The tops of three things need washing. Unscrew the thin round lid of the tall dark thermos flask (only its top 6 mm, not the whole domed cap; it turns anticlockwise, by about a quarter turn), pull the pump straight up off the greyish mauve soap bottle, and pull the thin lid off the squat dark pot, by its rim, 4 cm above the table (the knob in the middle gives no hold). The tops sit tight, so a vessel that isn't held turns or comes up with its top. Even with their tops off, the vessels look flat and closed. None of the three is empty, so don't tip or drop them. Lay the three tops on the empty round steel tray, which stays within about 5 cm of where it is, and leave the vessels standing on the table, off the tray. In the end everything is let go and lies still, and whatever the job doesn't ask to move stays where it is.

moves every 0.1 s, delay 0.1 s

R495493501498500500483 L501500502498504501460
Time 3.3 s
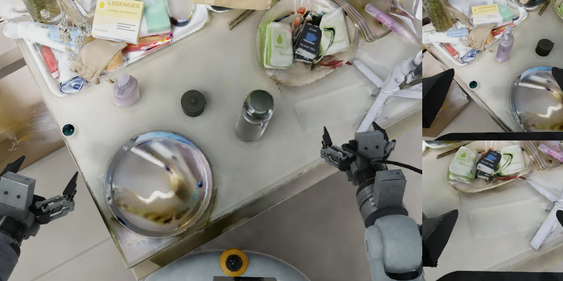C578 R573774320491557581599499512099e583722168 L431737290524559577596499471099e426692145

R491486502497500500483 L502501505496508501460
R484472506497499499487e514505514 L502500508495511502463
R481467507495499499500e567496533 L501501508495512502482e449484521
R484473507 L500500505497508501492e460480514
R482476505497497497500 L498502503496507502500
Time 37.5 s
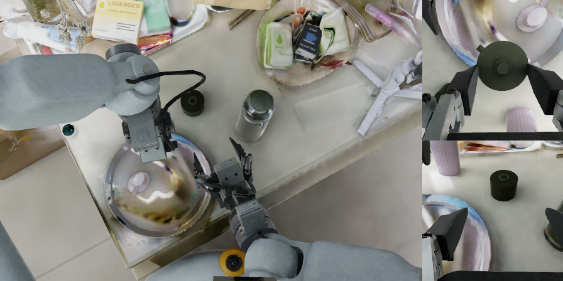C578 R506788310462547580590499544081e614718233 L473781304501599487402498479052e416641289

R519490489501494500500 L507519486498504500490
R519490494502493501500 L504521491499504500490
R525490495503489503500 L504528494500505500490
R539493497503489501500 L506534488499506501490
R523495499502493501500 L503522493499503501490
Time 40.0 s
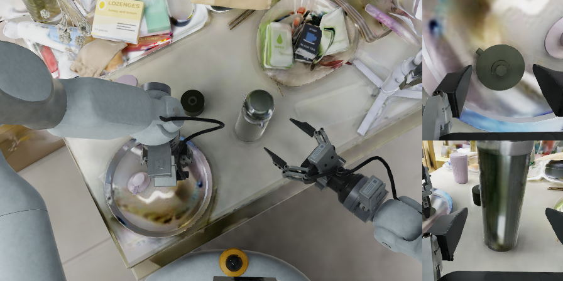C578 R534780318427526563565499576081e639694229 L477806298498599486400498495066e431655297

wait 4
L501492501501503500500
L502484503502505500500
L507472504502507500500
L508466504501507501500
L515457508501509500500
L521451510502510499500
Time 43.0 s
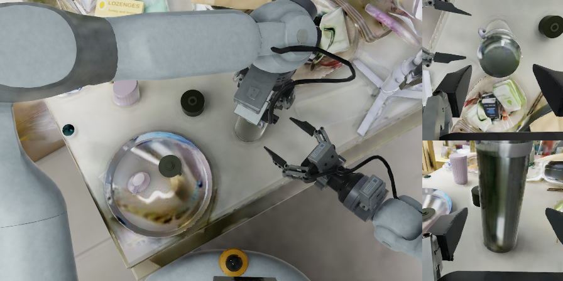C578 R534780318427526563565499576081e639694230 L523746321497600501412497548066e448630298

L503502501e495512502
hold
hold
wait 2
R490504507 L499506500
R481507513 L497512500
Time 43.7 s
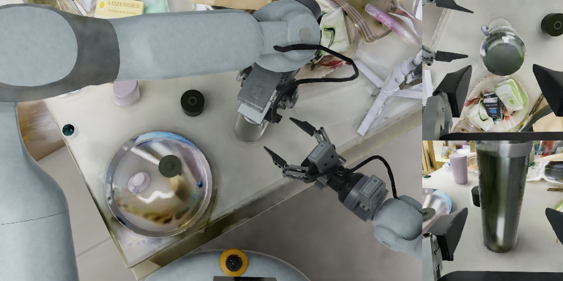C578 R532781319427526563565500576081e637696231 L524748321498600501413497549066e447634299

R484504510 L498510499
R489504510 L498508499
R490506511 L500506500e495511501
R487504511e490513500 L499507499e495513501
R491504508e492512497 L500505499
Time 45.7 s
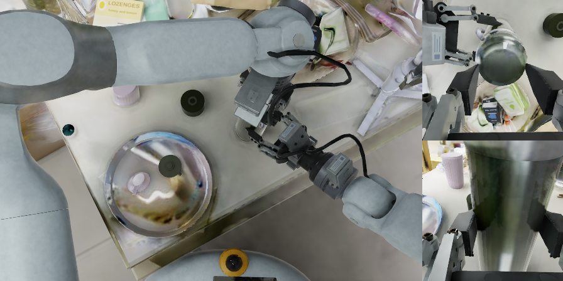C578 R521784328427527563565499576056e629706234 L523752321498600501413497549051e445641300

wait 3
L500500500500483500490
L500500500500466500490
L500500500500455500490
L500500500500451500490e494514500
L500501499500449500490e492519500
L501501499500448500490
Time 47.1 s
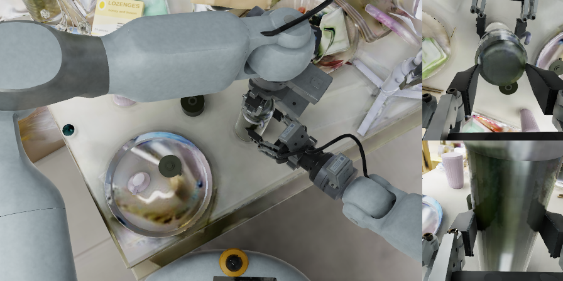C578 R521784328427527563565499576056e629706234 L525752321499600498449497414051e442649300

L501491500e503488500
L501485501e502481500
L500481502
L500487503
L500494502
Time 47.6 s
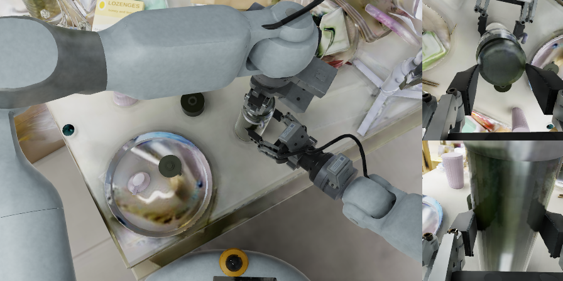C578 R521784328427527563565499576056e629706234 L525747321498600497451497413051e442646300

L500498502
L500498502
L500498502
L500498502
L500499502
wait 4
R500500500500500500540 L495504495
R500500500500500500540 L491507491
R500500499500500500538 L482506482
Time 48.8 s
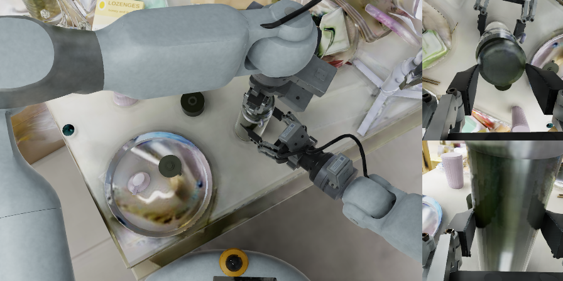C578 R521784328427527563565499576079e629706233 L524747320499600498452497412051e439643299

R500500499500500500519 L477503475
R503499496500500500506 L473495473
R507498493 L473492473
R509497492 L475491475
R512496489 L475494474
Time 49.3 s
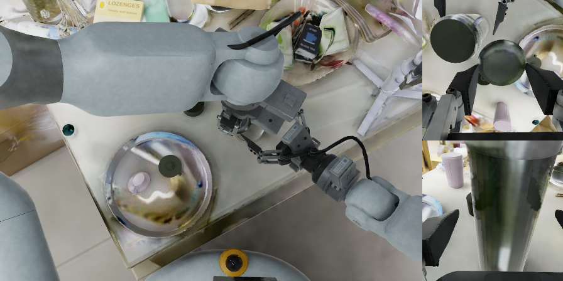C578 R524784327427527563565499576097e631704232 L511745309499600497452497412051e431633294

R515494485 L474497472
R517495484e512492483 L474499472e484478485
R517494482e512491482 L476505473e487483487
R520492482 L476512475
R520492483 L477515474
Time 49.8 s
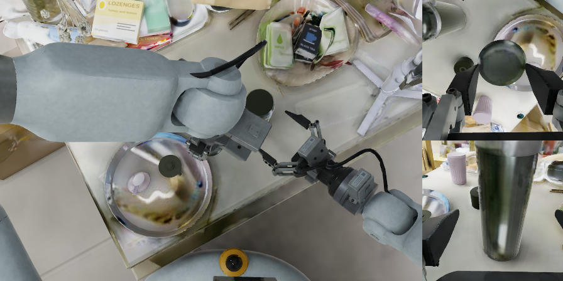C578 R533780319427527563565499576097e636699226 L498746298498600498452497412051e423625289

R518493483 L480520476e494495495
R518493482 L481526477e501495499
R518494483 L481526480
R514496485e507491486 L484527482
R510496487e505494486 L486531482e505507506
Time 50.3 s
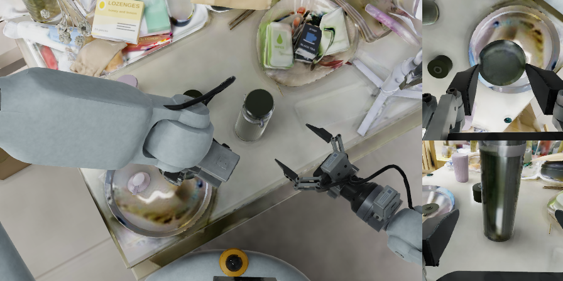C578 R541777312427527563565499576097e642692221 L489757290498600498452498412051e420626288

R509496490 L486531483e511503508
R506497495 L486532485
R501499497 L488534486
L490533486e513514511
L491533488e518512512
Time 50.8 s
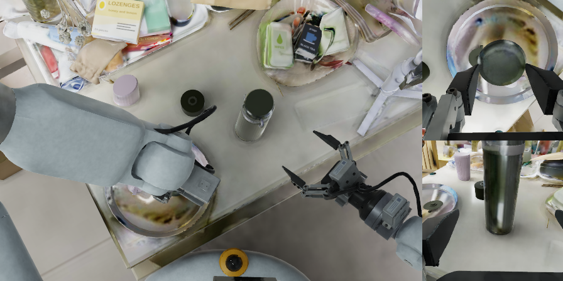C578 R544776309427527563565499576097e643690217 L483773283499600498452497412051e423633291

L490535490
Re499504493 L489535489
Re498504492 L492534491e514522510
L493535493e518521510
L493532494
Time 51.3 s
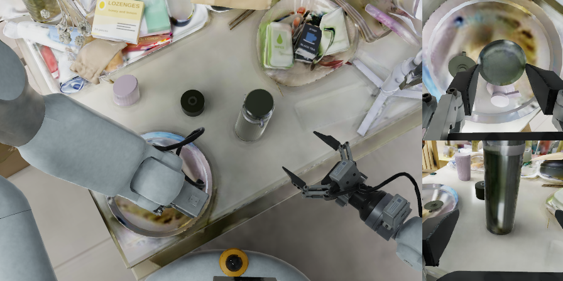C578 R544776309427527563565499576097e643691216 L479790280499600498451497413051e430642296

L494521495
L498517496
L499518498e511512505
L498518496e513511505
Re498504493 L497514498
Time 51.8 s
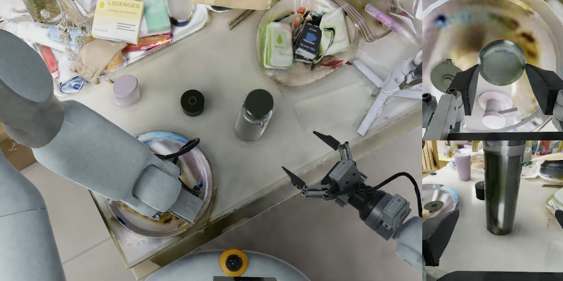C578 R544776309427527563565499576097e643691215 L477799278498600498451497413051e434649298

Re498505492 L498512497
L499510498
L500508498
L499508498
L499508497e507504502
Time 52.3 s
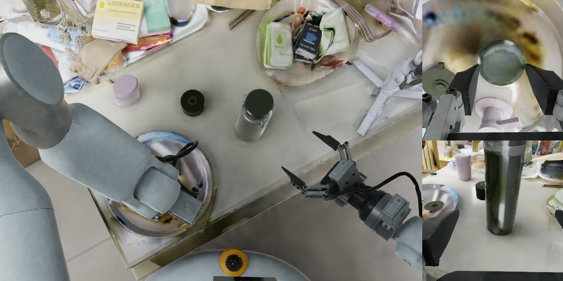C578 R543776309427527563565499576097e642692214 L477803278498600498452497412051e436653298

L499508497e508504502
L500505498
L500503498500500500515
Re498503495 L500502498500500500515
Re498503495 L500501498500500500512
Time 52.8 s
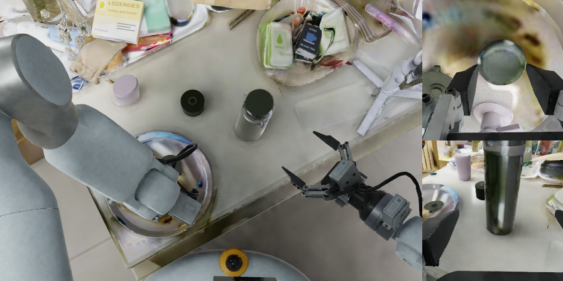C578 R543776309427527563565499576097e642692213 L477805278498600498451497413063e438654299

hold
L500501498
L500501498
hold
hold
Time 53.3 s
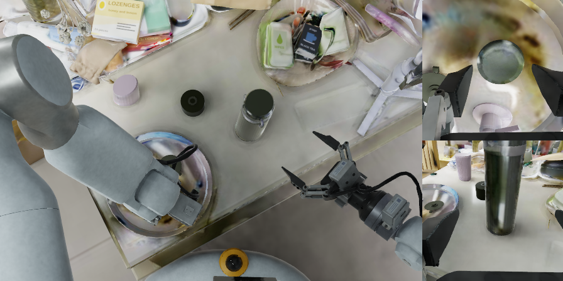C578 R544776309427527563565499576097e642692212 L477806277498600498451497413064e438654299

hold
hold
hold
L500491500500500500506
L500482500500500500506
L500468501500500499514
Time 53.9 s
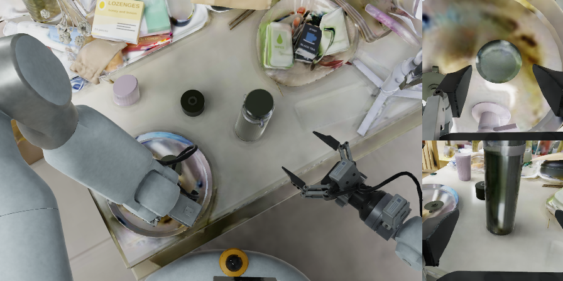C578 R544776309427527563565499576097e642692212 L476803277498600498451497413068e437650298

L500460500500500499511
L498451497500500500526
L495447494500501500521
L492450491500501499514
L487456487
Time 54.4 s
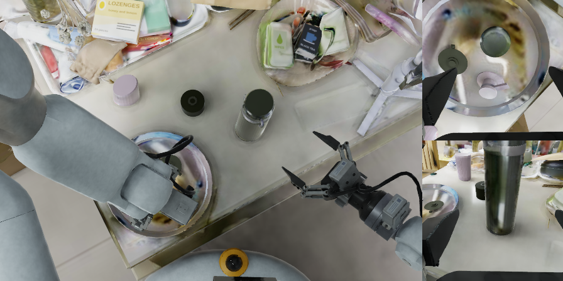C578 R544776309427527563565499576097e642692212 L474780276499600499451498413097e432632295

L491475490e498471489
L498491495e506487498
hold
hold
L501499502
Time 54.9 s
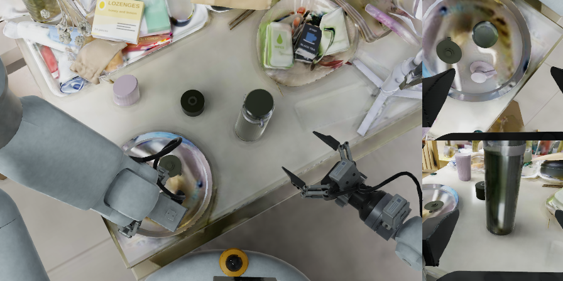C578 R544776309427527563565499576097e642692212 L471774274499600498451498413097e430622291

L501499502
hold
hold
hold
hold
hold
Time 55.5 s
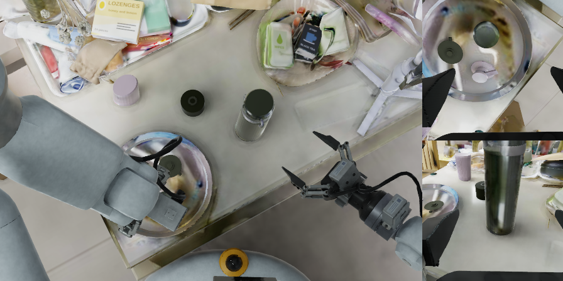C578 R544776309427527563565499576097e642692212 L471774274499600498451498413097e430622291

hold
hold
hold
hold
hold
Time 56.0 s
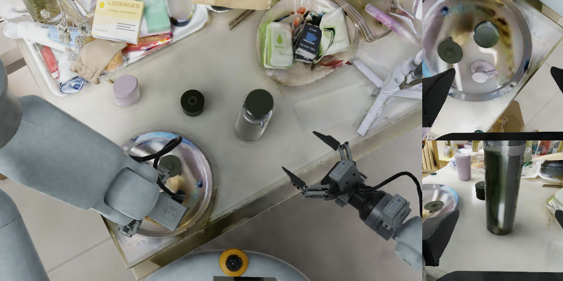C578 R544776309427527563565499576097e642692212 L471774274499600498451498413097e430622291

hold
hold
hold
hold
hold
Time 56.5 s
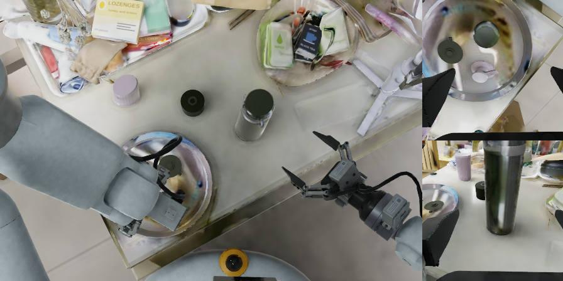C578 R544776309427527563565499576097e642692212 L471774274499600498451498413097e430622291

done
